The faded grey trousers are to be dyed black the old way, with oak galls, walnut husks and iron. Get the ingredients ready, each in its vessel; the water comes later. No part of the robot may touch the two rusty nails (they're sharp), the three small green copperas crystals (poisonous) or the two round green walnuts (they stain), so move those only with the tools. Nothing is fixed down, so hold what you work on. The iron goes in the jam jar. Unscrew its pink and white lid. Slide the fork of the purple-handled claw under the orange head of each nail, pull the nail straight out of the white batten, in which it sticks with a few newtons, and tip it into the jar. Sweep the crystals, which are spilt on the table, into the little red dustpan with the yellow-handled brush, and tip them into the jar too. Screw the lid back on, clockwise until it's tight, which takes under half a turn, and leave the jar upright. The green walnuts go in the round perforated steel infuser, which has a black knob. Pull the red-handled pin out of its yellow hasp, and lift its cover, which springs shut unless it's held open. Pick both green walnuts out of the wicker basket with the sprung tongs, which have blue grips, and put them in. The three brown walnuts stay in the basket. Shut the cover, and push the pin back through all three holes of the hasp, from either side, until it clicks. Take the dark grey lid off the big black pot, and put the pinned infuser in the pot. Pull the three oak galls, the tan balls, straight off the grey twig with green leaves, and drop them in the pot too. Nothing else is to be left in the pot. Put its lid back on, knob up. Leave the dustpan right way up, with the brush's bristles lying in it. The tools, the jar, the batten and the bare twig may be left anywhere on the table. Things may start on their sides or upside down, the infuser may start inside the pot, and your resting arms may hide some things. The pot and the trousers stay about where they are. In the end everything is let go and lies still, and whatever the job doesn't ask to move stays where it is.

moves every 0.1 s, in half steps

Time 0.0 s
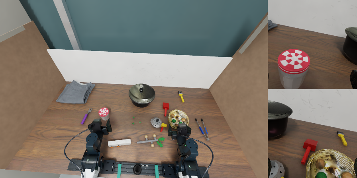C548 R576671335501510600598479501092 L448674340507517598598482496091

R470494507498490500500 L494496508492494494500
R441488515496480500500 L491494514483488489500
R427482520496476502500 L485484519481484487500
R431472519496480502500 L485466521485482485500
R431464521498482504500 L485466523485484485500
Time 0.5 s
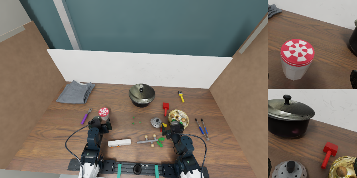C548 R561671338483514597596479520092 L447677342503533594597476505091

R429462524498482504500 L487474523481484485500
R457470518500492504500 L491478516490488491500
R457468518500490506500 L487476517492488490500
R445462519502486508500 L485474519490486491500
R425456522501478510500 L483474523483484489500
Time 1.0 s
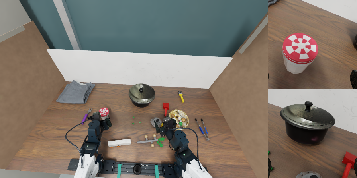C548 R548668342469516594592480534092 L446678345500547588595471515091

R439464517500482508500 L485474521490486491500
R435470517500480508500 L485474521489488489500
R425470518500476508500 L489476521487488489500
R411474519498470508500 L493476526485490487500
R429476514498476506500 L497474524491492488500
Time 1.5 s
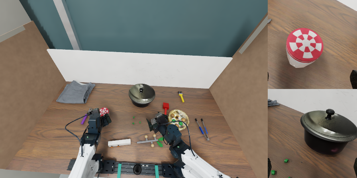C548 R534667346456519588586483548092 L444679348498559580591468526091

R426476512498474506500 L495476524489492487500
R419476514498472508500 L493478522487490487500
R405472517498466508500 L493474528485490487500
R424478512498472506500 L495476524491492488500
R424480512500472506500 L495478526489490489500
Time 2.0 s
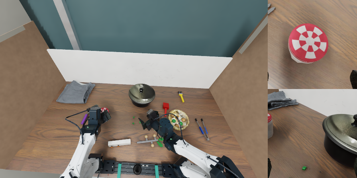C548 R519667349441522578577485562092 L443680350498571570588468536091

R417480514500470506500 L493478526485490487500
R403484517498466506500 L494480530483488485500
R430482510500476506500 L495478526491490488500
R430484508500474504500 L495478526491490488500
R420484510500472504500 L493482526485490487500
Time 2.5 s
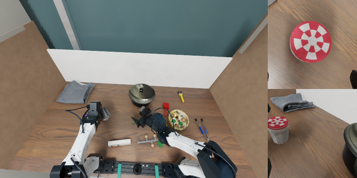C548 R505668353429524567566488574092 L442680353499581559583468546091

R405488517500468504500 L492482532483488485500
R403494515500466504500 L492484534483488485500
R403496515500464504500 L494484534481488485500
R403498513498464504500 L494484532481488485500
R408512509500466506500 L492484534481486485500
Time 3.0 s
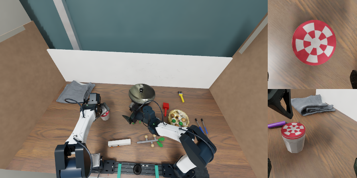C548 R487669358418524551551492586092 L441681356502591542577472558091

R414528506500466504500 L492486534483486485500
R418546504498468502500 L492488534481486487500
R442528501500476502500 L495488528490490491500
R450530501500480504500 L493488528492490490500
R448536505502480506500 L491490526485488489500
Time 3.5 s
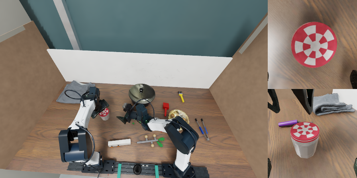C548 R475678360411524538538495592092 L440681359506596528571476567091

R442558507500480504500 L490492533481486487500
R456550500498484500500 L493492528489490489500
R456548500500482500500 L493492528489490489500
R450542505502482504500 L493490526485488489500
R444560505502480504500 L492496532481486487500
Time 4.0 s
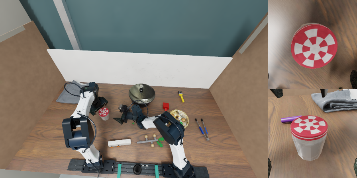C548 R466690362407524530530497595092 L438681362511598514565482574091

R460552498500484500500 L493498526488490491500
R464548496500484500500 L493496526490490491500
R462534500502484504500 L493494522490490491500
R462536502502484504500 L493496524490490491500
R468540496500486502500 L493498522492492492500
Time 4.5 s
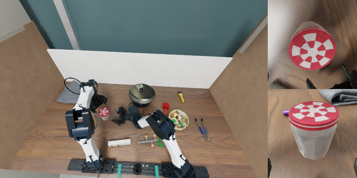C548 R461700363406525522522499597092 L438681365516599504560487579091

R472530495500488502500 L495498520494492494500
R474522495502488502500 L495496518496492494500
R476518497502490502500 L495498516496492494500
R482514495502492502500 L495498514496494496500
R488510499502496502500 L493498516492494496500
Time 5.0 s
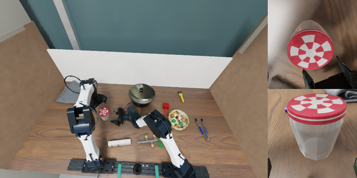C548 R458704363405524518519500598092 L437681366518598499558490581091

R494504502502500500500 L491498516488494495500
R496498508502504500500 L489498523486492495500
R499496512 L489500521486492495500
R499496510 L491500518494494496500
R499496510 L495500514
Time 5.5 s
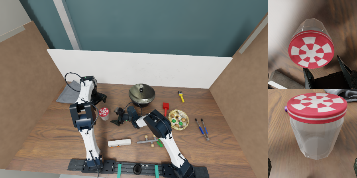C548 R458704363405524518519500598092 L436681368520597490556496583091

R496496508 L495498510
R496496508 L496498508
R496496506 L496500508
R496496506 L496502506
R496496508 L498502504
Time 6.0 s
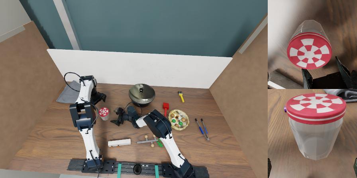C548 R458704364405524519519499598092 L436681369521597491555496583091

R498498506
hold
hold
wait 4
R482512509498504500500 L498530496498502500500
R467520518496508498500 L494560494496502498500
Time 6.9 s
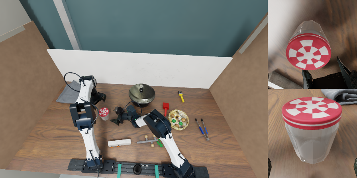C548 R456703366405524521521498598092 L436682370521597491555495584091

R465526518494510496500 L495568488492502498500
R456528508494506498500 L495570484492502498500
R448524509494504500500 L495572488
R450522509 L497566486494502498500
R456520504 L499556484494502498500
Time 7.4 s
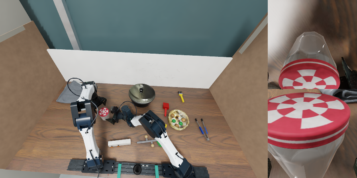C548 R447707369406525523523498597092 L434695369522597490554496584091

R462516504 L515524485500506500500
R466514504 L529498485504508500500
R478512501 L527486487504508502500
R488508495498496500500 L533480486508506502500
R491504488500494500500 L537480482508504502500
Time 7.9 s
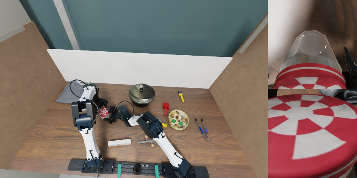C548 R442708370406525523524498597092 L437698367522597489555497583091

R493504488500494502500 L531482480506502500500
R495504488 L529486483
R495504488 L525488483
R495504488 L527488483
R495504488 L525486485
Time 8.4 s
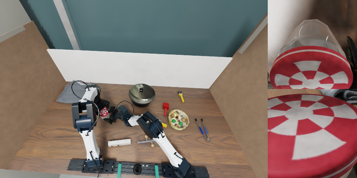C548 R442708370406524523523498597092 L440698365522597489555497584091

R495504488 L516488491504502502500
R496506490 L508494496502502502500
R496506492 L502498498500500500500
R498502496 L500498500
hold
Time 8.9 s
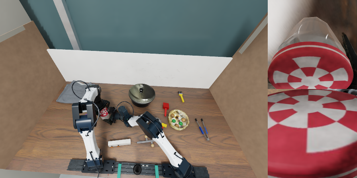C548 R441709369405524521521499598092 L441697365522597489555497584091

R500496500 L504498502
R500496502 L504498502
L504498502
L504498502
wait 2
R500498500500500500463
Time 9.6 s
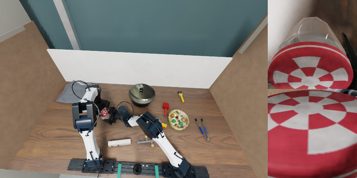C548 R441709368405524521521498598083 L441697365522597489555497584091

R500498500500500500463
R500498502500500500482
R500498502500500500482
R500498502500500500482
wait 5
L500498498500502500475
L500498498500502500475
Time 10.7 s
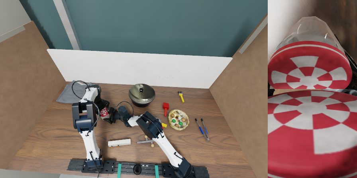C548 R441709368405524520521498598074 L441697365523597490555496584082

L500498500502502502485
L498498500502500502485
L498498498500500502485
L494498496500484500490
L490496501500466500490
L490496501500452500490
R500498504 L494498502500440500490
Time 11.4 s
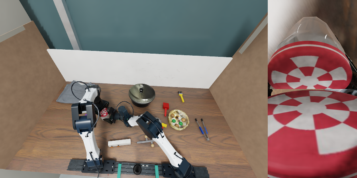C548 R441709367405524519519499598074 L441697364522597492547496588082

R500500506 L494498504500436500490
R502500506 L494498504498434498490
R500500506 L496498506498434498490
L498498506498436498490
L498498502498438498490
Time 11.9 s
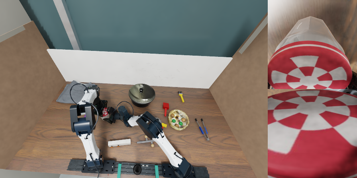C548 R441709368405524520520498598074 L442697365523597501515496599082

L500498502498440498490
L502498502498440498490
L504498502498440496490
L504498502498442496490
L506498502498442496490
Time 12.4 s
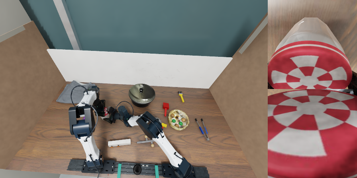C548 R441709368405524520520498598074 L442697365520598509481495598082

L506498502498444496490
L504498500498446496490
L502498500498460496490
L502498500498476496490
L502498500498486498490
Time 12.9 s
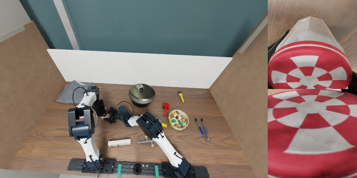C548 R441709368405524520521499598074 L442697365518597513459496591082

L502498500498492498490
L502498500498494498490
hold
L502498504500496498514
L502498504502498498510
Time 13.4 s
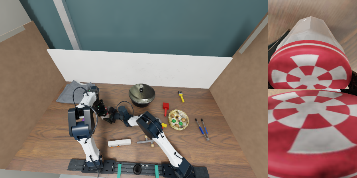C548 R441709368405524520521499598074 L442697365518597513456496590083

L502498504502498498508
hold
hold
hold
L496502500500514500500
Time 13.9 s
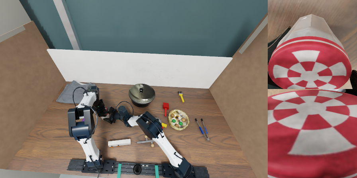C548 R441709368405524520521499598074 L443696365519597514455496589091

L494502498500526502500
L492502500500538502500
L492500504500544502500
L493510510500552500500
L493522512496556500500
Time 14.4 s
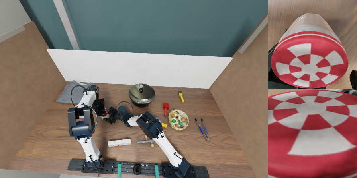C548 R441709368405524520521499598074 L443695365521597510476495597091

L492526508496544498500
L492522506498542500500
L492516502498542500500
L492508500500528500500
L494506496500514500500
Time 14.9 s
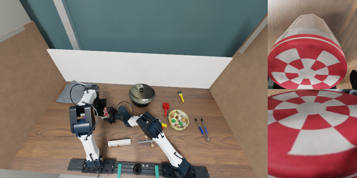C548 R441709368405524520521499598074 L442696366523597505499495600091

L494506496
L494506496
L494506496
L492506496
L494506496
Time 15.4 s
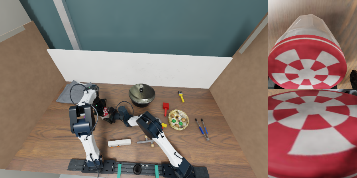C548 R441709368405524520521499598074 L442696366523597505500495600091

L494506498
L498506498
L498506498
L498506498
L500506498
L500506498
L500506498
L500506498
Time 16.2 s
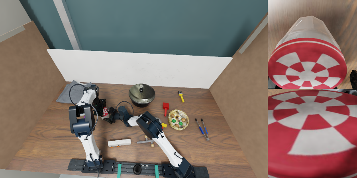C548 R441709368405524520521499598074 L441696365523597505500495600091

L500504498
hold
hold
hold
L500502500500498500475
L500502500500498500475
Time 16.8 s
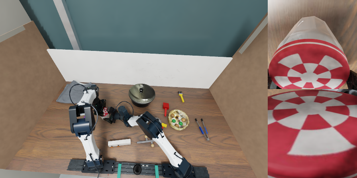C548 R441709369405524521521499598074 L441696365523597504500496600081

L500500500500500500485
L500500500500500500486
L500500502500500500486
L500496498502484500490
L502492494502468502490
L501492488500458500490
L501492488500456500490
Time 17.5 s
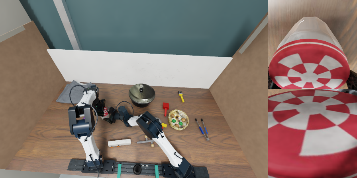C548 R441709369405524521521498598074 L442696365522597508488495599081

L501492490498456500490
L503492490498456500490
L502496494498472500490
L502500498496488500490
L502492498
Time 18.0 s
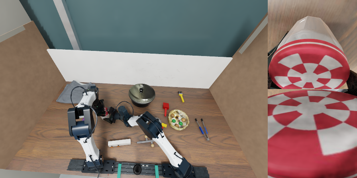C548 R441709368405524521521498598074 L442696365521597511470495595081

L502486500
L502478500
L502470502
L502474506
L502480506
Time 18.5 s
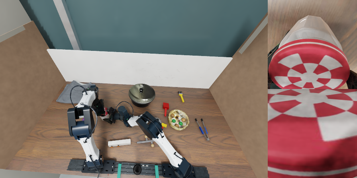C548 R441709368405524519519499598074 L442695364520597509470497595081

L502484506
L502484506
L502484506
L502484506
L502486506
L502490508
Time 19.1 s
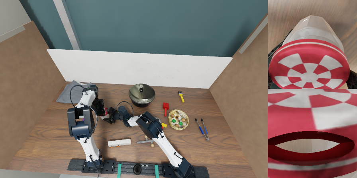C548 R441709368405524520520498598074 L442694364520598509470498595081

L500490508
L500494506
L500494504
L500496502
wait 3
R500500498500500500518
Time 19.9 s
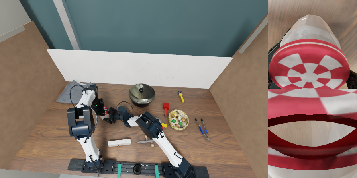C548 R441709368405524520520498598075 L441693365520597510469497595081

R500498498500500500518
R502500498500500500513
hold
hold
hold
R522478501504500502500
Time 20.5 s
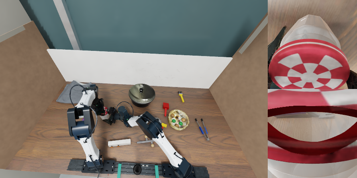C548 R441710368405524520520499598090 L441693365520597510469497595081

R542454506508498504500
R542446508508498506500
R543446510510498505500 L504472494
R542466500508496504500 L509442488
R534486492504496500500 L508432494
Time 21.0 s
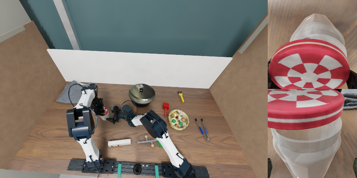C548 R449703368405522522522497598090 L442688363520598509469498595081

R543490488504494500500 L511450473504500500490
R557482485504494500500 L515476445
R567474485506494502500 L520494417492502498490
R542486494504496502500 L517506405490502499490
R512506497500498498500 L515512405490504499490
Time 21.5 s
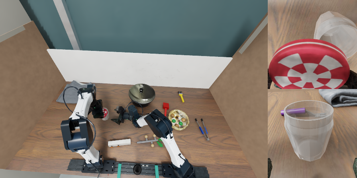C548 R459701366405522521521498598090 L444680351520597512469495595081

R494524496498500496500 L511514409492504498490
R494524496 L509514409492504498490
R498522500 L507516408492504498490
R498522500 L507516410492504498490
R498522500 L500544428494502498490
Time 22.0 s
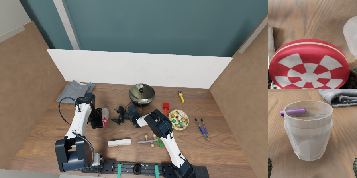C548 R459701366405522521521498598090 L446680335520597511471495595081

R498522500 L495572446494502498490
R498522500 L494576462492502498490
R496522500 L495580474490504499490
R498522500 L495586484492502498490
R496516500 L493596484488502497490
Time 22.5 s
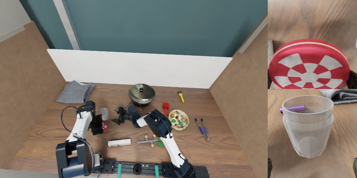C548 R459704366405523521522499598090 L445694330520597513471493595081

R496506500 L497576480484502497490
R496498500 L497578480484502497490
L495584486490502497490
L497588480488502497490
L501582472486500497490
